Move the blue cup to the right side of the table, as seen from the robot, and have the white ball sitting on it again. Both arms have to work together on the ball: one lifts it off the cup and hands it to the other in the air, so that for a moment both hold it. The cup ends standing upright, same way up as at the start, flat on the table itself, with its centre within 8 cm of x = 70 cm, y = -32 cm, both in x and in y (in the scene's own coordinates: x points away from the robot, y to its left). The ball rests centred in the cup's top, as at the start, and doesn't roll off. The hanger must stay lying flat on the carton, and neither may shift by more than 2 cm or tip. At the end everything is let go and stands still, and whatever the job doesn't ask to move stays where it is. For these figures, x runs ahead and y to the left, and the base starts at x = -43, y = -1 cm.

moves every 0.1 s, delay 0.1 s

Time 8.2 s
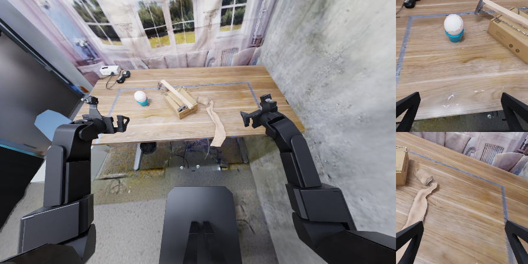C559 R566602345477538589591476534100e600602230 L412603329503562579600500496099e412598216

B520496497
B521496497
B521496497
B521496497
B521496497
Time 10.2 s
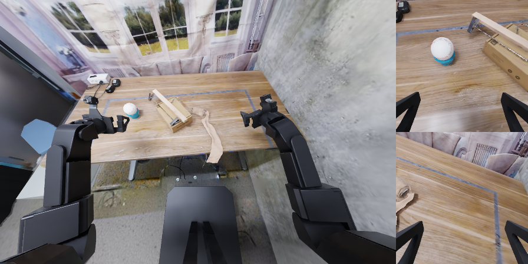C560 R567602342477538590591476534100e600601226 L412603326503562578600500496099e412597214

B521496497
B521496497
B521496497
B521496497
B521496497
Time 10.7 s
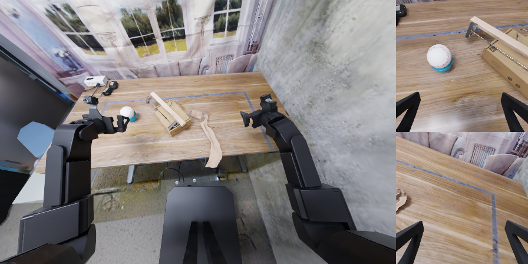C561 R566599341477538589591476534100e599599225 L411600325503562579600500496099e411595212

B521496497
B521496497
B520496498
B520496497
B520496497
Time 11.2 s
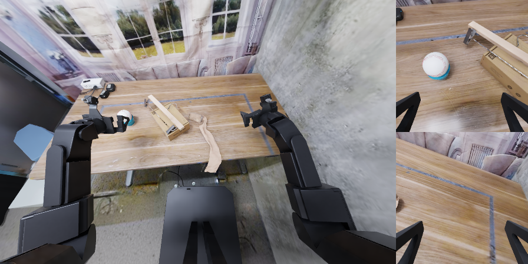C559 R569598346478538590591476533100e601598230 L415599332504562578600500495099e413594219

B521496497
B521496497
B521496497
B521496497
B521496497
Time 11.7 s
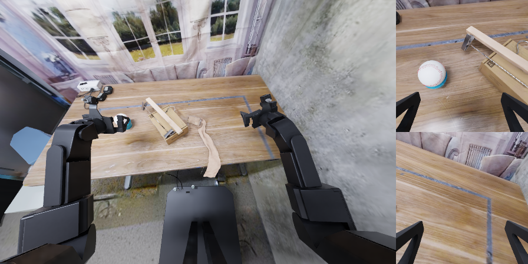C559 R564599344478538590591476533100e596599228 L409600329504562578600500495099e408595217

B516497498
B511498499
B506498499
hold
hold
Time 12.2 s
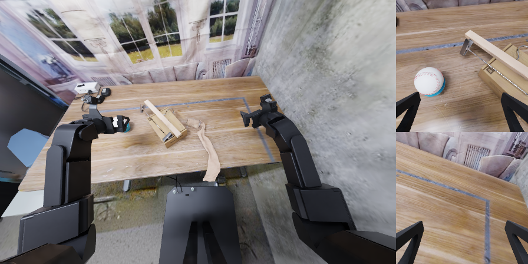C560 R562601344477538589591476534100e596600228 L408601328503562579600500496099e408596215

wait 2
L493505498
L486510497
L475518494
L469526491
L466529490497498500500
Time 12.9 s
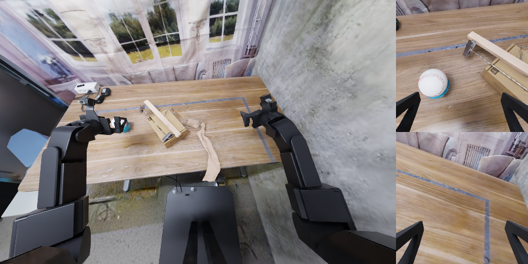C560 R562601344477538589591476534100e596600228 L403603327504560580600501494099e406594213

L466528491497498500500
L469530496497499499500
L472531499
L481524500497498499500
L489520505
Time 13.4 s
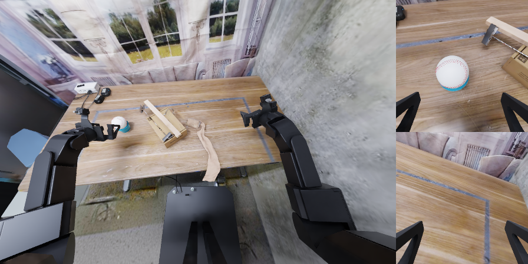C560 R562601344477538589591476534100e596600228 L390615326504561579600500495099e401591211

L494515512
L494514513
L497514510
L498510506
L500508506
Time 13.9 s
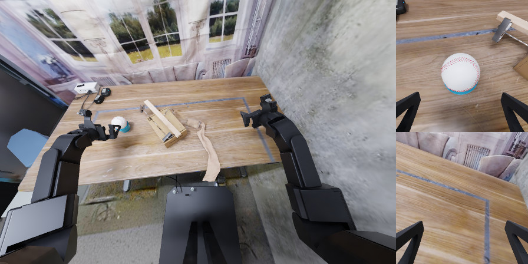C560 R562601344477538589591476534100e596600228 L387620329503561579600499497099e400591215

L501506507
L501507508
L502507508
L502508508
L502507507
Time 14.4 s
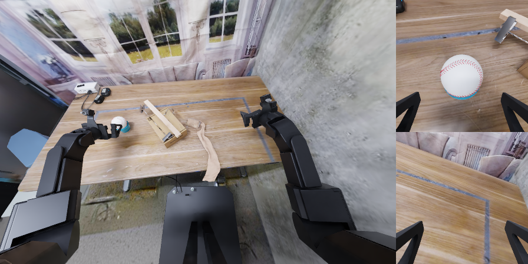C560 R562601344477538589591476534100e596600228 L386622332503561579600500497099e400591218

L502505505
L502504503
L503503502
L503502502
L503502502
L503502502
L502502501
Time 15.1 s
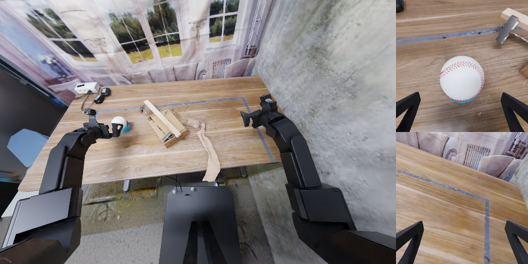C560 R562601344477538589591476534100e596600228 L386623334503562579600500496099e400591220

hold
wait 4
L501506507
L501512514
L503515518
L503515516
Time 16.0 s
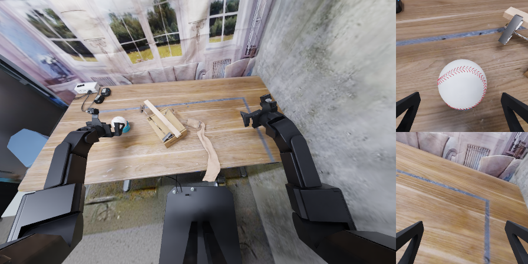C560 R562601344477538589591476534100e596600228 L386626338502561579600501496099e400591223

L503514512
L502510506
L501507505
L502507506
L503506507
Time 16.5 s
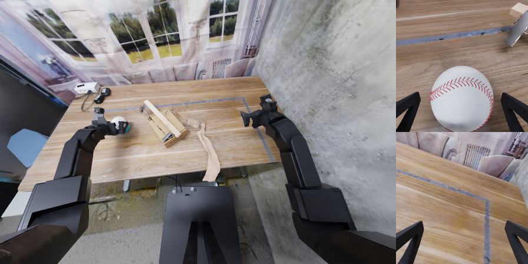C560 R562601344477538589591476534100e596600228 L386631342502562579600501497099e400592229

L503506506
L502505504
L502505504
L502505505
L502504505
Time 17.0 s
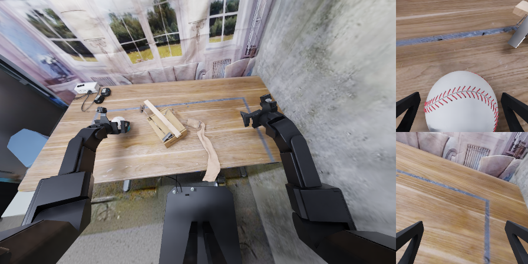C560 R562601344477538589591476534100e596600228 L387633345502562579600501497099e401592231

L502502502500500499460
L502501500500500499460
L502501500500500500465
L502500500500500500479
L502500500500500499479
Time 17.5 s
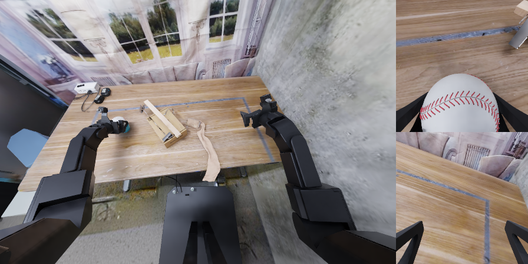C560 R562601344477538589591476534100e596600228 L387634345503562579600500496072e401592232

L502500500500500499479
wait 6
L501491500
L500482500
L501471500
L500457501503500501490
L498455501504500502490
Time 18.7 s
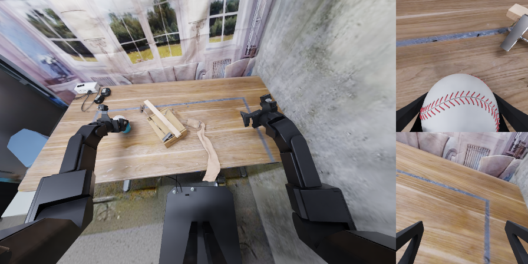C560 R562601344477538589591476534100e596600228 L390627345504564577600498496072e401592232

R495499500 L504457500503502500490
R491499499501499500500 L508458499501503498490
R486498499 L509456499502503499490
R488497499 L502466501503502500490
R481495498503493501500 L508469501503504497490
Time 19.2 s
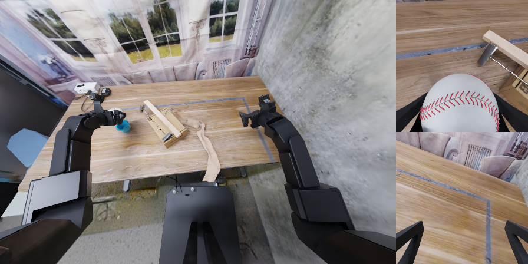C560 R560601344476538589591476535100e596600229 L395614345510563577599493492072e402592231

R476494498505488501500 L515470500500506494490
R481497498504491500500 L511470502502504497490
R487496500504491500500 L515471505504504496490
R483494501506487500500 L524475502502506493490
R481496501506485500500 L530478502501508492490
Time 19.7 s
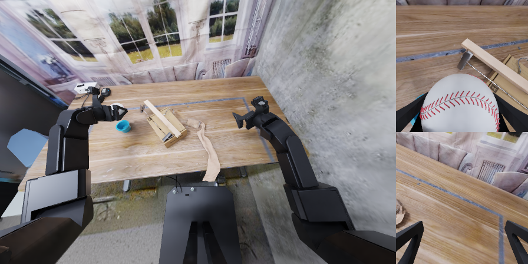C560 R549597342458528586583474549100e597599230 L405605344526563573597480483072e402593233

R482498502505485500500 L535480503502508491490
R481499501505485500500 L534485503501507491490
R482498502506485500500 L538488502501508491490
R482499501505485500500 L537489502501508491490
R483500502505486499500 L536488501501508491490
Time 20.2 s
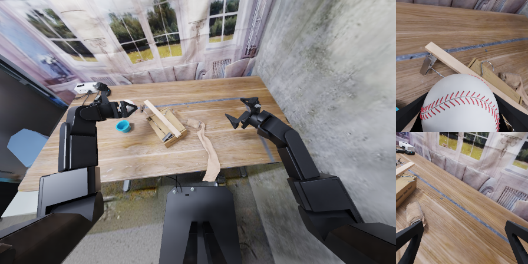C560 R538595341436518575569469566100e602596236 L421601344544557569589464473072e407595236

R483500502506486499500 L536489501500508491490
R482500502506486499500 L537489502500508491490
R483501502505486499500 L537489502501508491490
R483500502505485500500 L537489501501508491490
R483500503506486499500 L536491501500508491490e503500509
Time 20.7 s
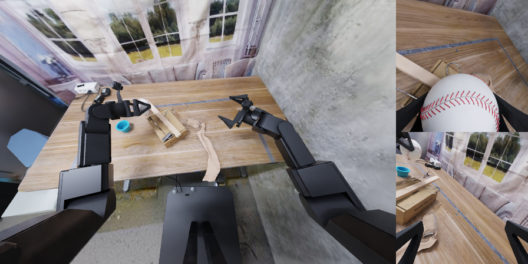C560 R527593339418509556549462578100e604593246 L440599344562549561577448463072e413598239

R484501503506486499500 L537490501501509491490e502499510
R482500502505485499500 L535492501500509492490
R482501504505486499500 L534493501499508491490
R482500504506486500500 L536494501499508490490
R480501503505486500500 L535495501499507490490
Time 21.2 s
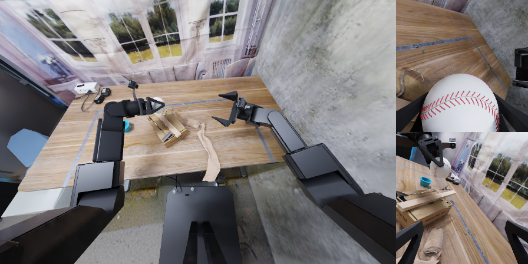C560 R518592338405502533528452583100e603588259 L458596343578537550561436453072e417600243

R475501503505486499500 L535495501499507491490e506499511
R472500504505487500500 L534494501500507491490e504498512
R480500504503492500500 L520497501500505496490
R484502504501497500500 L515497502500503497490
R485503503500498499500 L516496502500502498490
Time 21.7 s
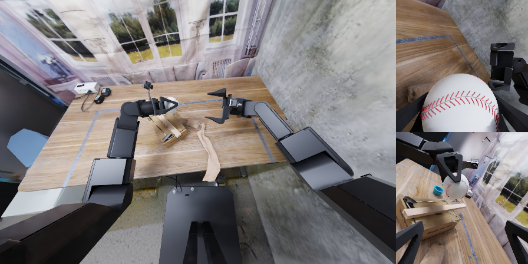C560 R508591339401500513511445583100e599584271 L473595343587527541546427449072e422601247

R482500503 L519494501500502497490
R483497503 L515494501501502498490
R490498502 L507496502e497497505
R492501502 L505496503e495497505
R492500503 L505496502
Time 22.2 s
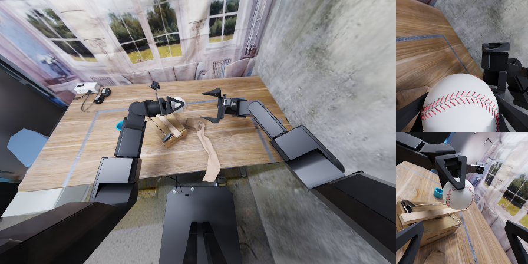C560 R502591339401500512510445583100e595584273 L481594342590523538541425448072e426602249

R490500502 L504496502
R490499502 L504496502
R491499503 L506495501501500500490
R491499503 L508494501
R494499503 L505494501
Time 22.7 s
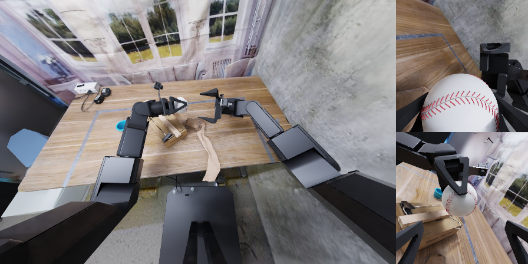C560 R499592339401500511510446583100e594585274 L484595343590523538541424449072e427602249

R496499502 L501494501
R498499503 L499494501
R498499503 L498494502
R498499502 L498496501
R498500502 L499498501
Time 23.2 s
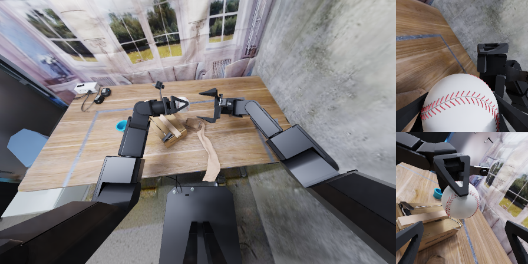C560 R499592339401500511510446583100e593585275 L485594343590522538541425448072e427602250

R497499501
R498499501
hold
hold
hold
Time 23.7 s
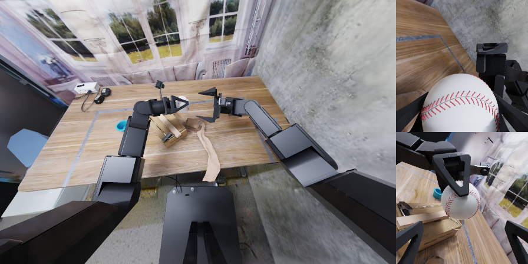C560 R498591340401500511510445583100e592585275 L485594343590522538541425448072e427602250

hold
R491500500
R482501501500499501500
R471499500
R470500501
R480499501
R485501501
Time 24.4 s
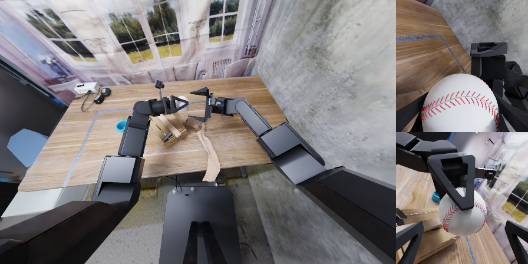C560 R487592340401499510509445583100e585586278 L485594343590522538541425448072e427602250

R487501502
R484500501
R488499500
R492499501
R493501501
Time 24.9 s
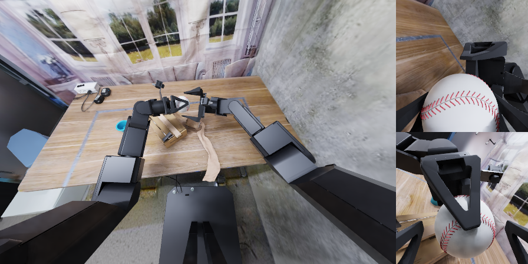C560 R482592341401499510509445583100e580587280 L485594343590522538541425448072e427602250

R492500501
R491499500
R494499501
R495500501
R494500500
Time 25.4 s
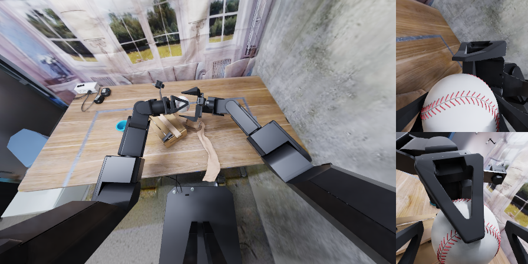C560 R479592341401499510509445583100e578587280 L485594343590522538541425448072e427602250

R495500500
R497499500500500500460
R499499500500500500460
R500499500500500500464
R500499500500500500479
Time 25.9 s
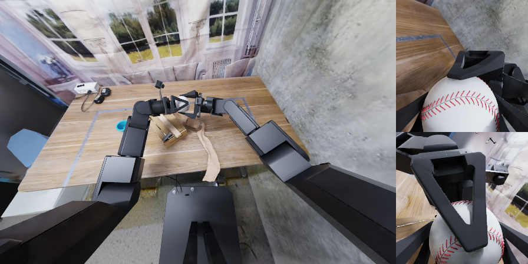C560 R477592341401499511509445583072e577587281 L485594343590523538541425448072e427602250

R500499500500500500479
R500499500500500500479
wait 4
L499499500500501500517
L499499500500501500517
L498500500500500500515
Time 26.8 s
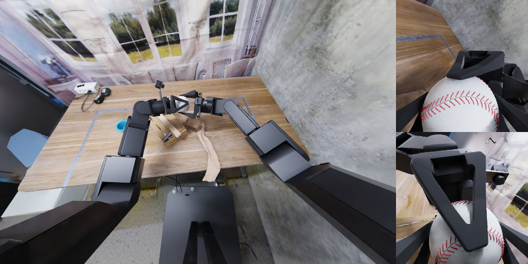C560 R477592341401500511509445583072e577587281 L485593343590522538541425448079e427602250

L499502499
L491501495
L483499491
R507499499 L472497488
R514499498 L465499485
